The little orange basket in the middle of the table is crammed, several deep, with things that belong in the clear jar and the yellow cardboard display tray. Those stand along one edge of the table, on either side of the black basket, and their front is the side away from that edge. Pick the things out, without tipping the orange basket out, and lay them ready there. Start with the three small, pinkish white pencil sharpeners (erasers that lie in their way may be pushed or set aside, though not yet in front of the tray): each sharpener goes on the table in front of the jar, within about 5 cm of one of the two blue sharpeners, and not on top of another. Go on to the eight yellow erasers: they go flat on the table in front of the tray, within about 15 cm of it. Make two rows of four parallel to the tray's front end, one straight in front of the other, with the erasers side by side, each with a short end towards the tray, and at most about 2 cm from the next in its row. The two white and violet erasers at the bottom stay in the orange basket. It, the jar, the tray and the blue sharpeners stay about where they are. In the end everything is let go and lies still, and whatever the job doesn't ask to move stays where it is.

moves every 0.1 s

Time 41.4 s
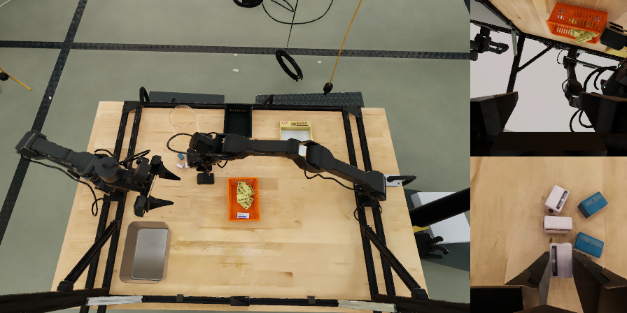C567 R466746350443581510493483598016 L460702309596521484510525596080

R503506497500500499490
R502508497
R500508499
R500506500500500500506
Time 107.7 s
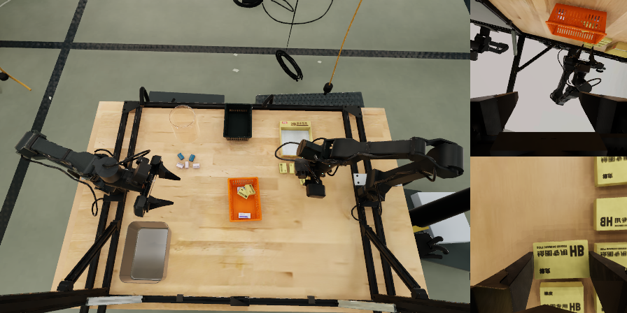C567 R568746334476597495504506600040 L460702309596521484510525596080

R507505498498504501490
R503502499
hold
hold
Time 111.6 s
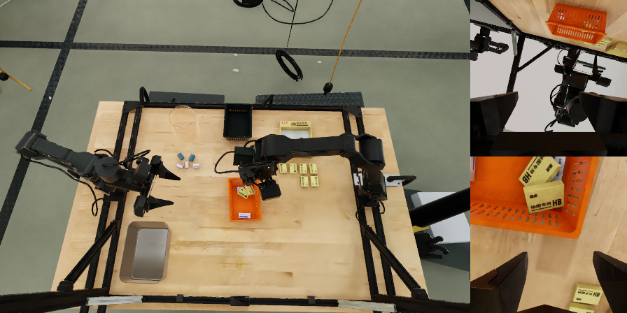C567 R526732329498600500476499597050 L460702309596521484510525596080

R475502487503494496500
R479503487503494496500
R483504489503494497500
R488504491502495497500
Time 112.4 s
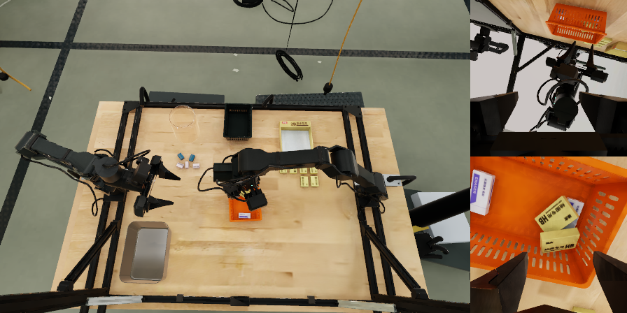C567 R516734323505600505466497594050 L460702309596521484510525596080

hold
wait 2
R498504500501500497500
R497510500502500494500
R497512500502500494500
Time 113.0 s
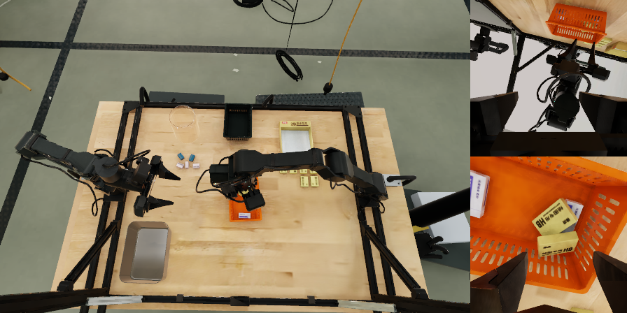C567 R515736323509599506466497594050 L460702309596521484510525596080

R498512499501500497500
R498512500501500497500
R501512501501500495500
R501512501500500497500
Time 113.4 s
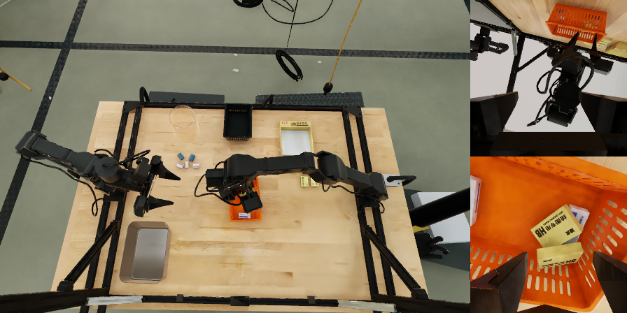C567 R515741323515599507465498594050 L460702309596521484510525596080

R502512502
R501512501
R501509501
R501506501
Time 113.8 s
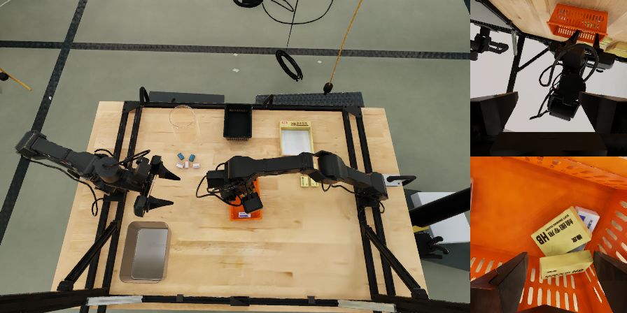C567 R515745323515599507466498594050 L460702309596521484510525596080

R501503501
R500501500500500500460
R500500500500500500460
R500500500500500500460
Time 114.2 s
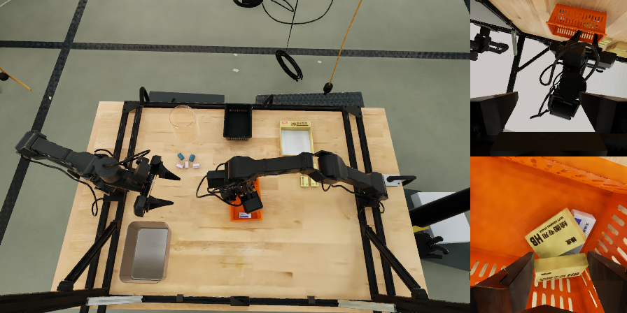C567 R515746324515599507466498594041 L460702309596521484510525596080

R500500500500500500460
R500500500500500500460
R500494500
R500488500
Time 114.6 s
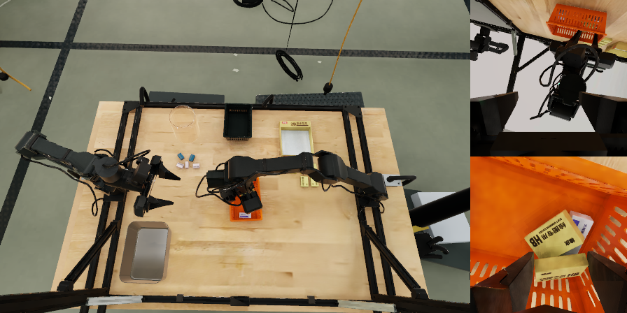C567 R515744324514599507466498594041 L460702309596521484510525596080

R500491500
R500491500500500501490
R500488500500500502490
R499484500500500504490
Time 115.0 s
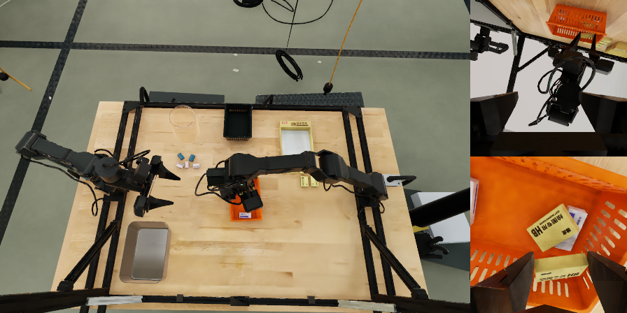C567 R515740323512599507466497594041 L460702309596521484510525596080

R499484500500500504490
R499488500500500503490
R499487500500500503490
R500486500500500504490
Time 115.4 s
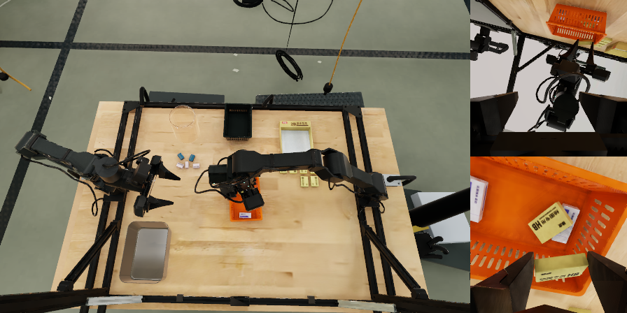C567 R514735323508599507466496594041 L460702309596521484510525596080

R500484500500500504490
R500485499500500503490
R499485499500500503490
R499485500500500504490
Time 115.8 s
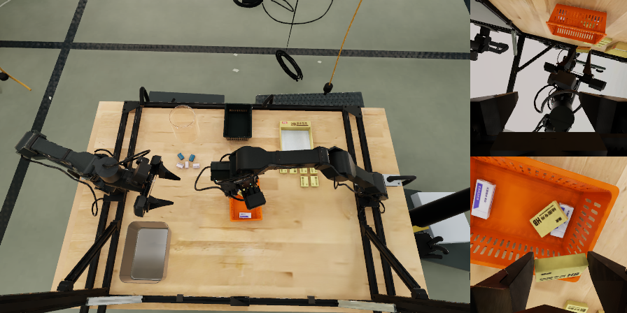C567 R514729323504600507466494594041 L460702309596521484510525596080

R499485500500500504490
R500491500
R500497500
hold
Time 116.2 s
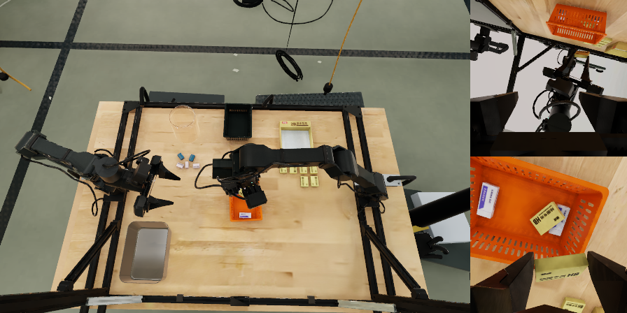C567 R514725323500600507466493594041 L460702309596521484510525596080

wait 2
R502501501
R507505503501502498490
R512510507501505496490
R519513509502507495490
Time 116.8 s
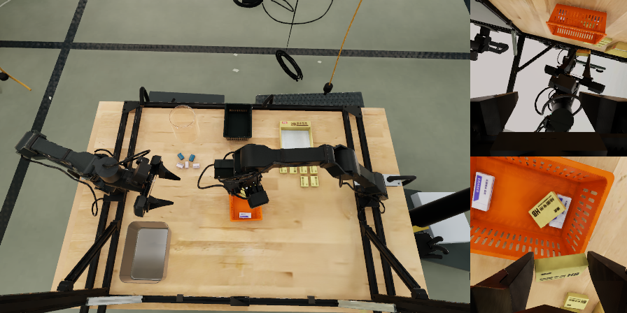C567 R516727324503600508468493595041 L460702309596521484510525596080

R525517511502508494490
R531520512502509493490
R536522513503510492490
R540522513503511492490
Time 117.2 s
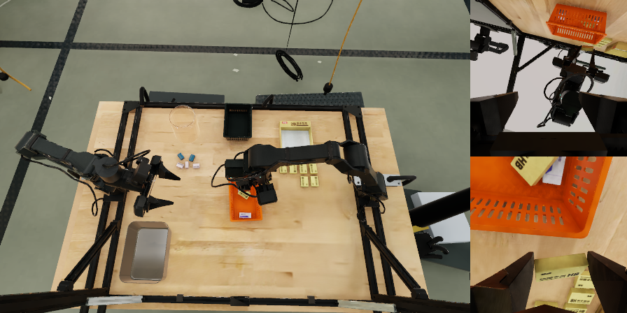C567 R531735329515598510481492598041 L460702309596521484510525596080

R543522512503510492490
R545522511503510492490
R544520510504509493490
R541518508503508493490
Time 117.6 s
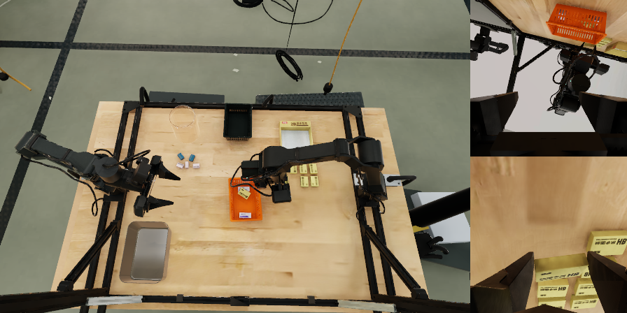C567 R548743333526596512493489599041 L460702309596521484510525596080

R536514506503507494490
R527511504502505496490
R517506502501503498490
R506502501
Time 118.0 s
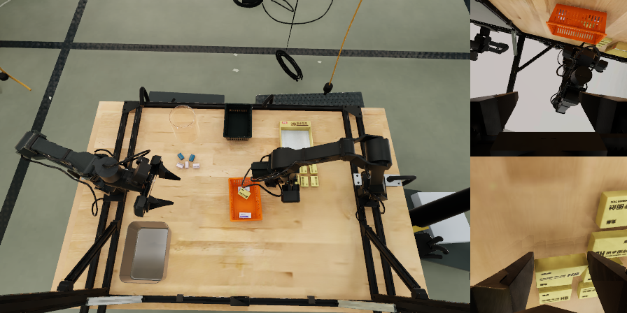C567 R558746334532594513498487599041 L460702309596521484510525596080

hold
hold
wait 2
R500506500
R499512500
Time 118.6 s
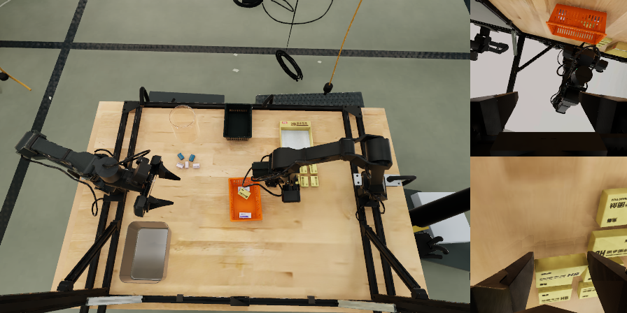C567 R558748334532594513499487599041 L460702309596521484510525596080

R501510500
R501505500500500500504
R501502500
R501501500500500500514
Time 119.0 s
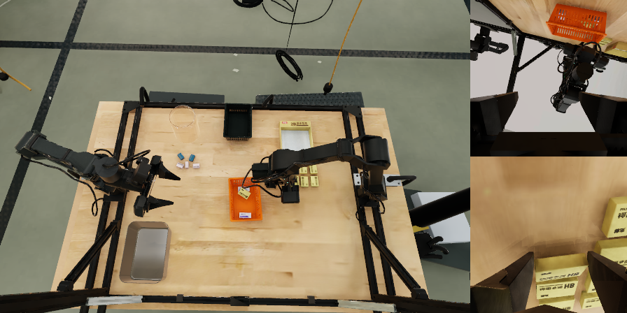C567 R558750334531594513499487599042 L460702309596521484510525596080

R501500500500500500505
R499495499
R497489498
R497486499500500500494
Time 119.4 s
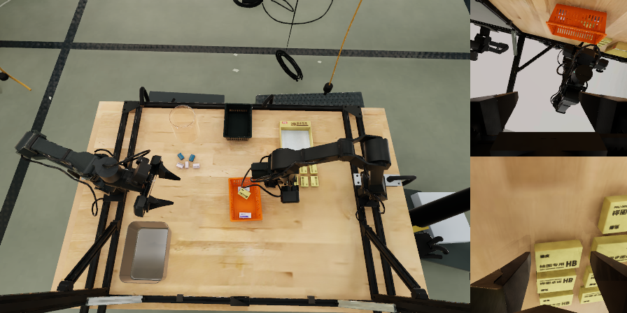C567 R557747334531594513498487599044 L460702309596521484510525596080

R500485500500500500495
R501485500
R501485500
R500485500
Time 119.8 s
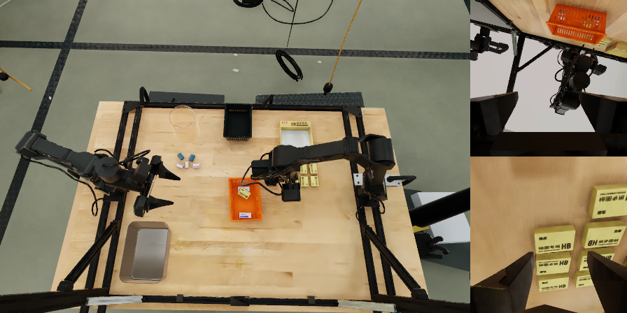C567 R557741334531594513499487599041 L460702309596521484510525596080

R500485500
R500485500
R500490500
R501496500
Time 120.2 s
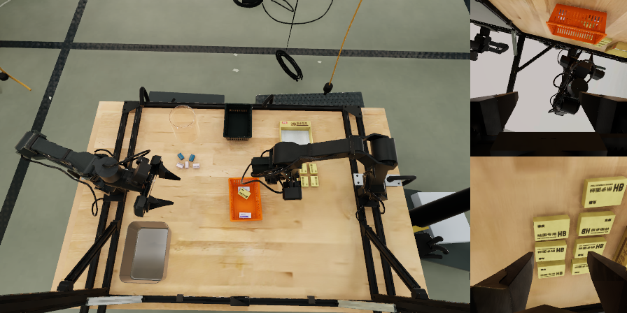C567 R557736334531594513499487599041 L460702309596521484510525596080

hold
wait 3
R496500500501502500500
R486498498502505502500
R473496496504508506500
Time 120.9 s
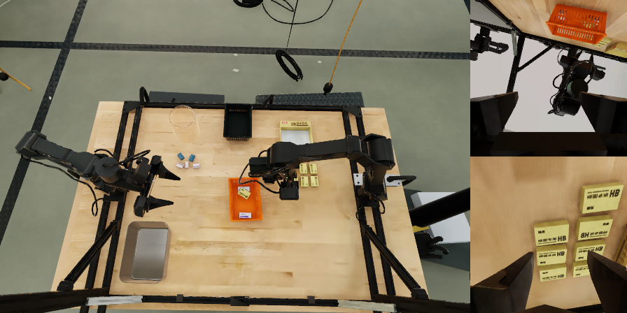C567 R553736333530595513503485599041 L460702309596521484510525596080

R462495492505512509500
R453494489506515511500
R448493486506518512500
R447494483505519513500
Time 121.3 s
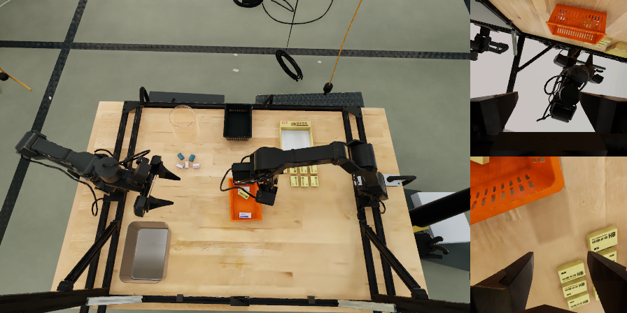C567 R534734329519597516526479594041 L460702309596521484510525596080

R449495481504519513500
R454496480503518513500
R460497481502517512500
R467498483501515510500
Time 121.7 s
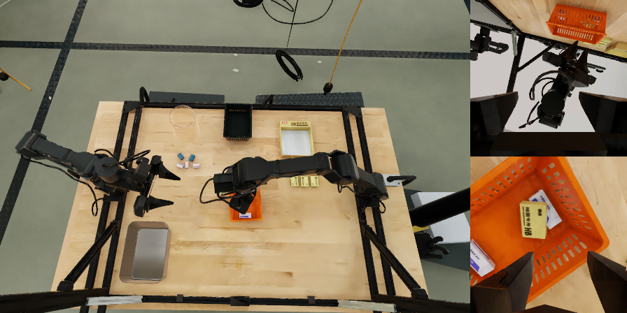C567 R516733321506598518552481583041 L460702309596521484510525596080

R476499487500511508500
R485500492500507505500
R494500496500503502500
hold
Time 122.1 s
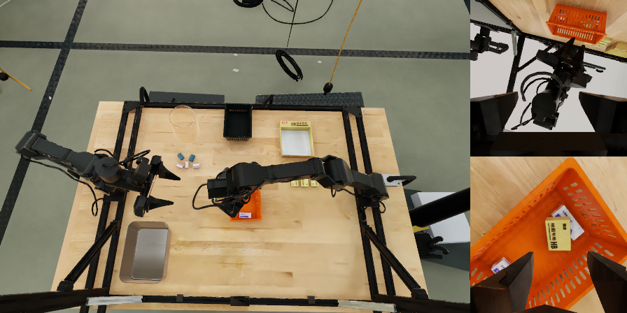C567 R511733318502598518560484579041 L460702309596521484510525596080

hold
hold
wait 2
R500505501500500499500
R500510502500499497500
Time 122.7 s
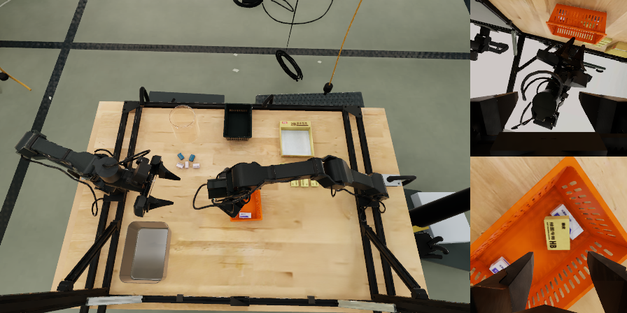C567 R512734319503598518560484579041 L460702309596521484510525596080

R500513502500499497500
R500513502500499497500
R501513502
R500513502
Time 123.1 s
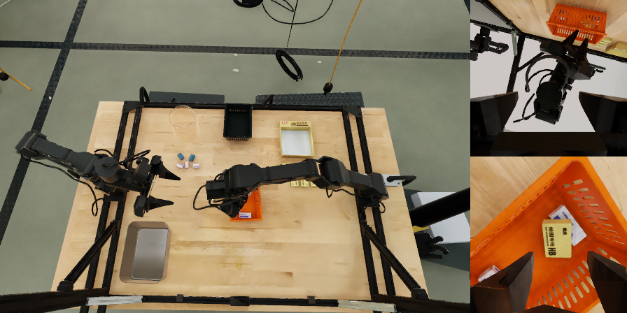C567 R512739320507598519558481579041 L460702309596521484510525596080

R500513502
R500512503
R500512503
R500512502
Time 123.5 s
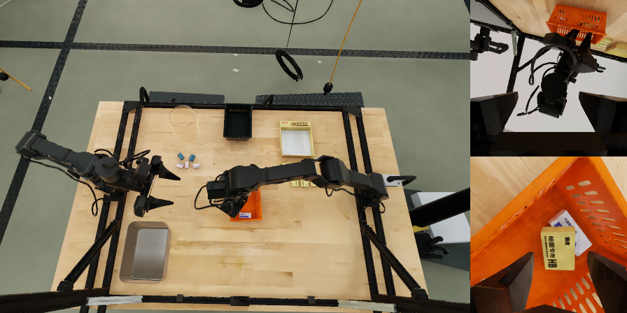C567 R512745321507598518558481579041 L460702309596521484510525596080

R500511501
R500510502
R500506501
R500503501
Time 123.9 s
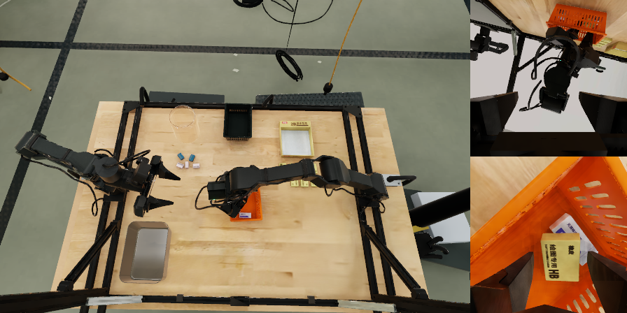C567 R512748321507598518558481579041 L460702309596521484510525596080

R500501500500499500460
R500501500500499500460
R500500500500500500473
R500500500500500500473
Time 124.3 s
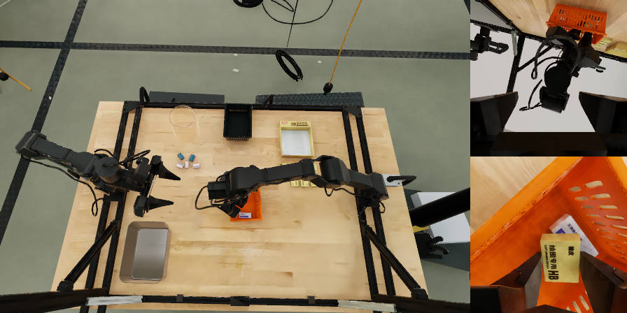C567 R512748321507598518558481579028 L460702309596521484510525596080

R500500500500500500473
R501494500
R501488500
R500485500
R500485500
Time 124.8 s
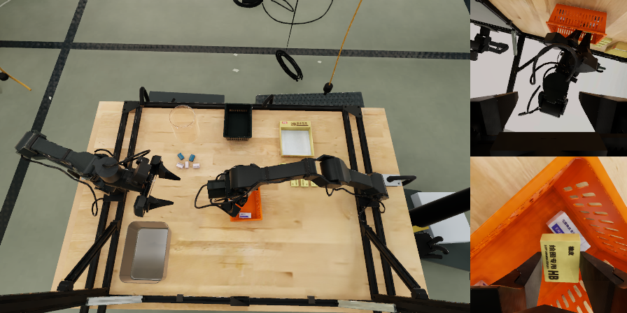C567 R513744321507598518558481579028 L460702309596521484510525596080

R501485500
R501484500
R500486500
R500486500
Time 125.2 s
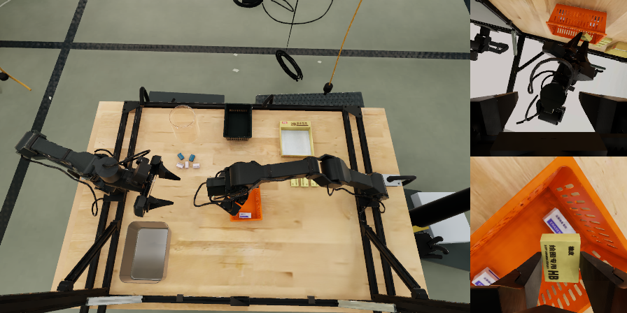C567 R512738321507598518558481579028 L460702309596521484510525596080

R500486501500500502490
R500485501500500503490
R500485500500500503490
R500487500500500503490
